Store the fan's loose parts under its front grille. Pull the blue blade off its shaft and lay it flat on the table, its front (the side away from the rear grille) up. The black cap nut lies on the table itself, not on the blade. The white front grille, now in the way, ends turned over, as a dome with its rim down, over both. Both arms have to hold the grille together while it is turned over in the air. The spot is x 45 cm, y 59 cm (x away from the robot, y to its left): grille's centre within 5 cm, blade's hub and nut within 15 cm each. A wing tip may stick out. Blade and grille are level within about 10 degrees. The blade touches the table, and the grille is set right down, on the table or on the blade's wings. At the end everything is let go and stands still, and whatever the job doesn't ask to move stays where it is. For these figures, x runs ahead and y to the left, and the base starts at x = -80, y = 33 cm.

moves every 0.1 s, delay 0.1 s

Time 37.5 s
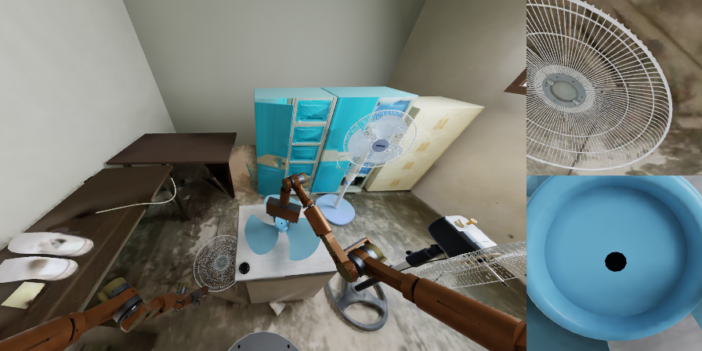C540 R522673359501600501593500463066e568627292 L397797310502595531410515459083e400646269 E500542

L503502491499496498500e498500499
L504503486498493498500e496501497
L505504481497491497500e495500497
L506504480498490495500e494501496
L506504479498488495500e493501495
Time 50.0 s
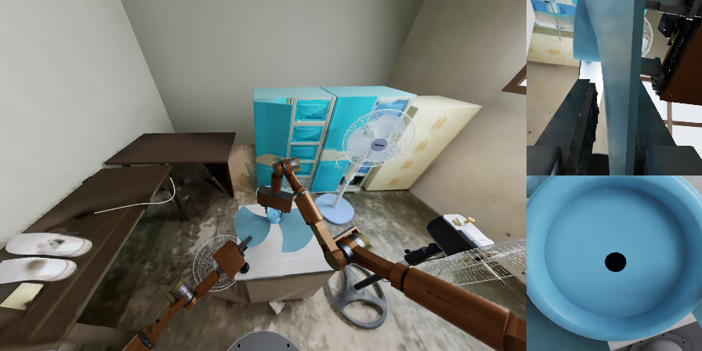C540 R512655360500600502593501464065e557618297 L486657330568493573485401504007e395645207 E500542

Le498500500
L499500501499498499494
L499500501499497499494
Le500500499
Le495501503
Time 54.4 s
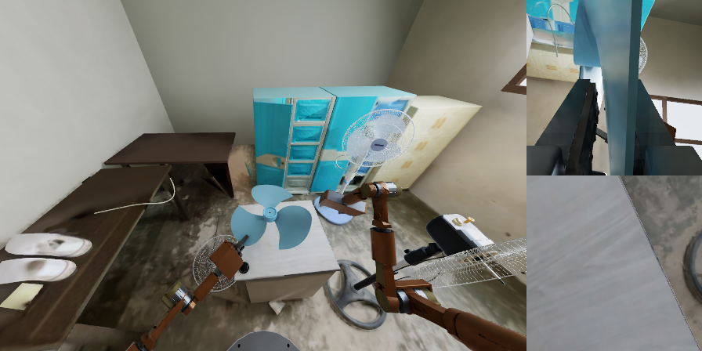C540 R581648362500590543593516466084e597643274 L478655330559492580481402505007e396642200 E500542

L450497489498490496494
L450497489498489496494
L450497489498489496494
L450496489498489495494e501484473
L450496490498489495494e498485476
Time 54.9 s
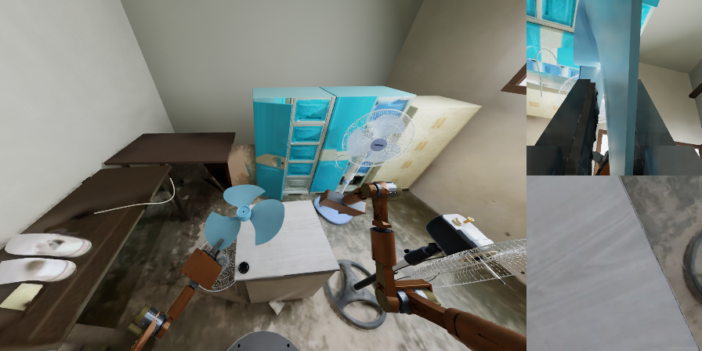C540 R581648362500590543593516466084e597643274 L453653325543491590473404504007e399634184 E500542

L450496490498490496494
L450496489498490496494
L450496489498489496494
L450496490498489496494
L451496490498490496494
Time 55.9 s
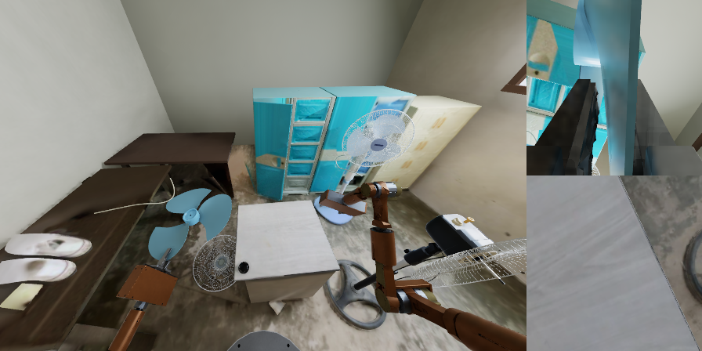C540 R581648362500590543593516466084e597643274 L405650315511496599474404499007e400620166 E500542

L495505492499501520494
L498506493498502521494
L498506492498502521494
L498505492499502522494e488493493
L499506492499502522494e487493493
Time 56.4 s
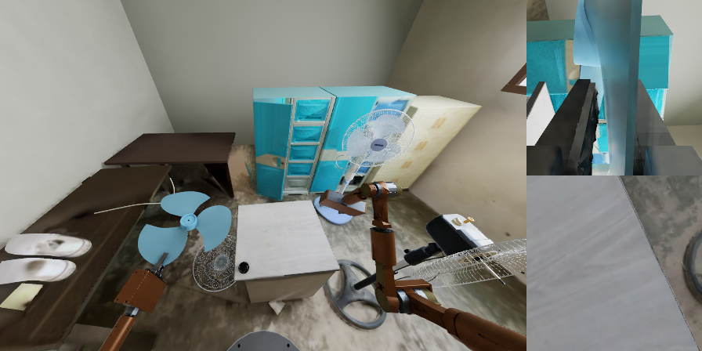C540 R581648362500590543593516466084e597643274 L403653311514503599515401501007e397617162 E500542

L499506492498502521494
L498506492498502521494
L499505492498502521494
L499506492498501522494
L499506493499502522494
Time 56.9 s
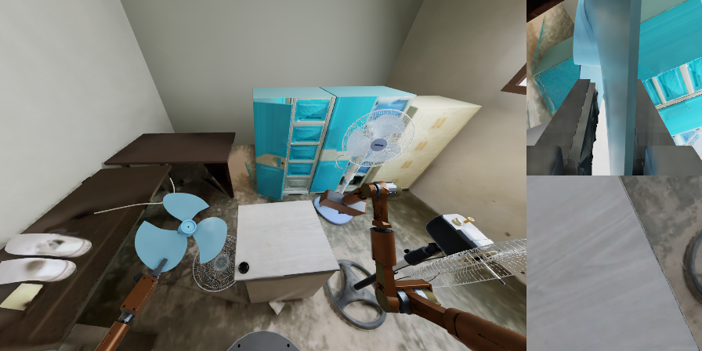C540 R581648362500590543593516466084e597643274 L402656307514512598554416503007e395613159 E500542

L499505493499502521494e494493494
L498505492498502521494e495492494
L498506492498502521494
L499506492498502522494
L499506492498501521494
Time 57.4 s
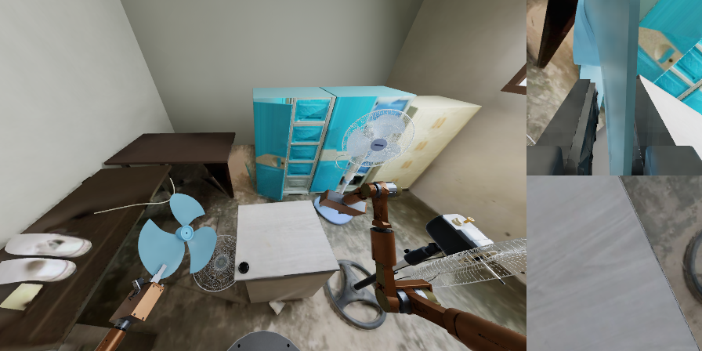C540 R581648362500590543593516466084e597643274 L402659303512521597584446502007e396609156 E500542

L499506493498502521494
L499508493498502520494e502494496
L500515493497502517494
L501521494495501513494
L502529495493501511494
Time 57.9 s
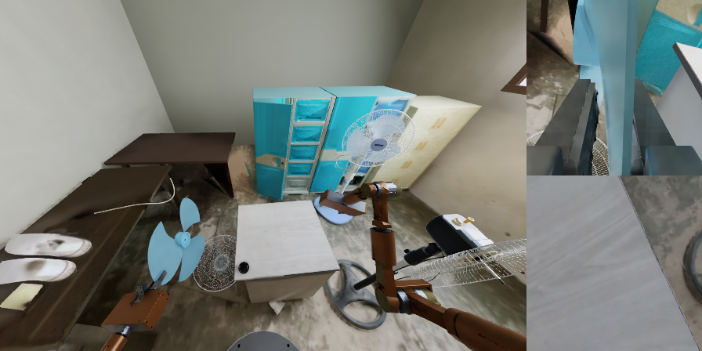C540 R581648362500590543593516466084e597643274 L401666299506530595598478500007e397608155 E500542

L503536496492501507494
L504542497491501504494
L505547498490500501494
L505549498489500500494
L506549499489500500494
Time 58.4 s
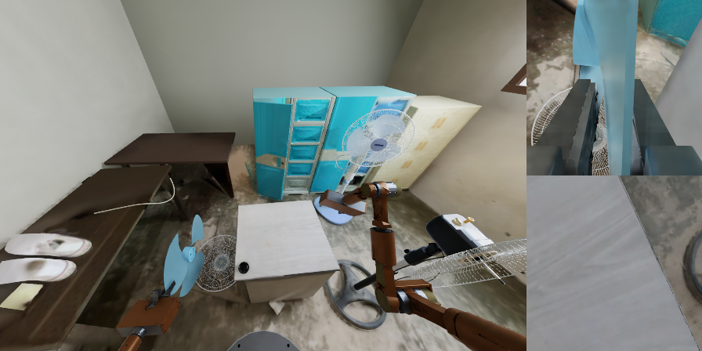C540 R581648362500590543593516466084e597643274 L403688296504546589599485503007e391613159 E500542

L506550499489501500494
L506550499489501500494e460522530
L505549500489500501494e461522534
L505548500490501501494
L505549500489501500494
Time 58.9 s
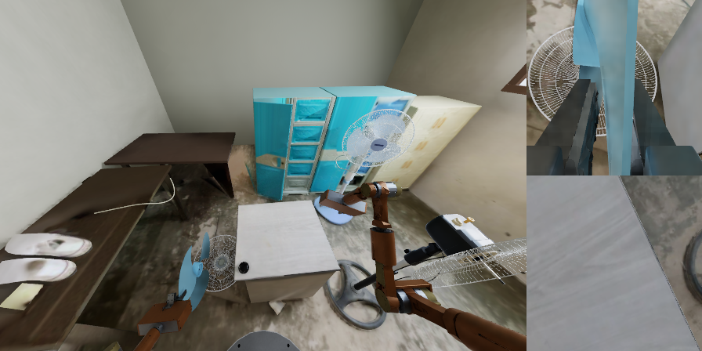C540 R581648362500590543593516466084e597643274 L407718294505566575599487506007e374625176 E500542

L505550499489500501494
L505549500490500501494
L505549500489500500494e484520543
L505548501489500500494e485519545
L504547502490501501494
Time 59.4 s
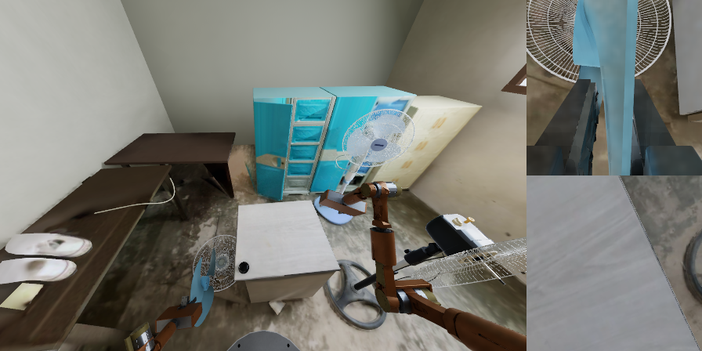C540 R581648362500590543593516466084e597643274 L409746292504581559599488509007e368635193 E500542

L504533501493500500494
L502520501496500500494
L501509501
L501502501
hold
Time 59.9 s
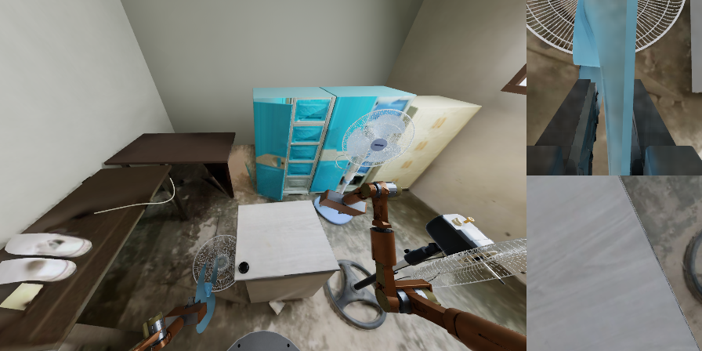C540 R581648362500590543593516466084e597643274 L411756292504585553599489510007e368640204 E500542

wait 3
L498504503
L497509505499500500494
L497516509
L496521513498500500494
L496522513
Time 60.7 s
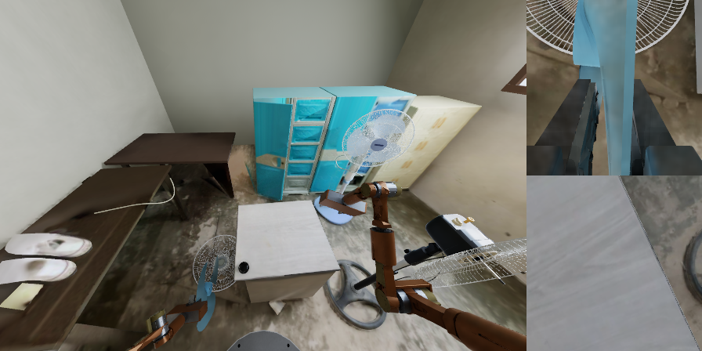C540 R581648362500590543593516466084e597643274 L409763295504586551599489510007e370642210 E500542

L497521512499500499494
L497519508
L499517504
L500517502
L501516501e510504513
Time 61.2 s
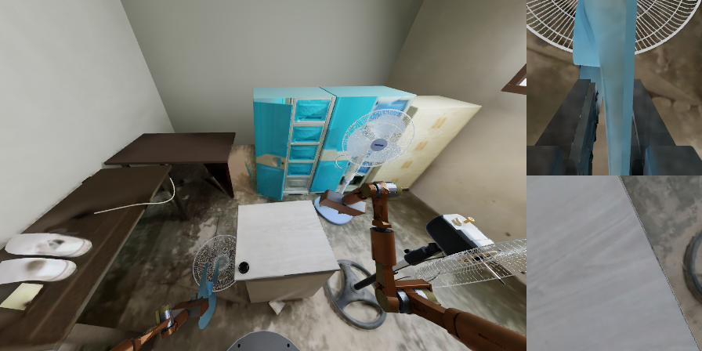C540 R581648362500590543593516466084e597643274 L408773298505587550599489509007e373645218 E500542

L501513498e508503509
L501511495
L501506488
L500502483
L500501481
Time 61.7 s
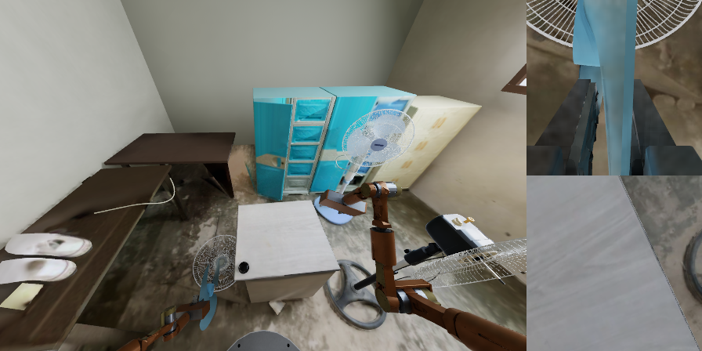C540 R581648362500590543593516466084e597643274 L409778296505586551599489509007e378646218 E500542

L500501480
L500500481
L500500480e497496488
L500500480e497496489
L500500480
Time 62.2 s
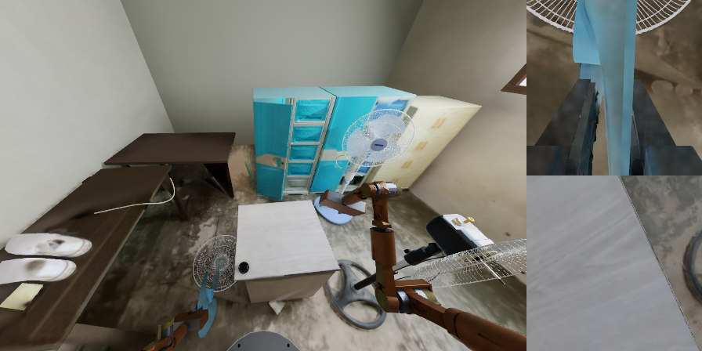C540 R581648362500590543593516466084e597643274 L409777287506586551599488509007e379645211 E500542

L499501479
L499501479
L500500480
L500500480
L500501479e497496491
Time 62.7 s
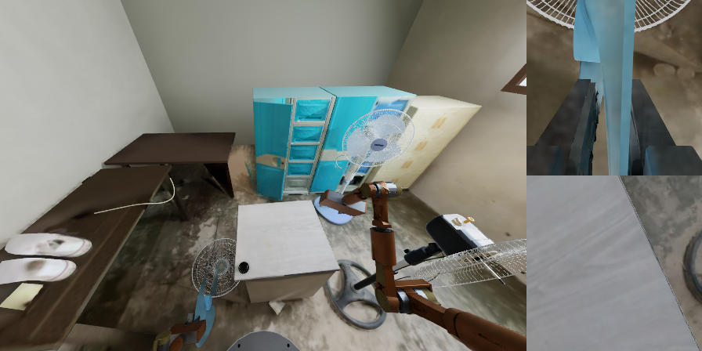C540 R581648362500590543593516466084e597643274 L409777276505586551599489508007e380643204 E500542

L500501479e496496492
L500500480
L499500481
L500500486
L500500490
